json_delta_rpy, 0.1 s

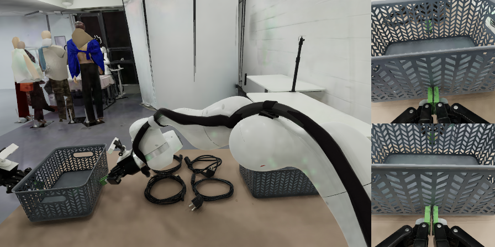R 530 270 60, -11 87 -48, 99 12 -1, 0. L 500 505 66, 11 -88 -47, -99 -12 0, 0. Camera -151 -78 554, 93 2 -36, 1 -100 -3

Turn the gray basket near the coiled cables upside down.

{"right": {"position": {"x": 0.2, "y": 0.1, "z": 1.0}, "rotation": {"roll": 0.1, "pitch": 0.1, "yaw": 0.0}}, "left": {"position": {"x": 0.1, "y": 0.2, "z": 0.8}, "rotation": {"roll": -0.1, "pitch": 0.1, "yaw": -0.1}}}
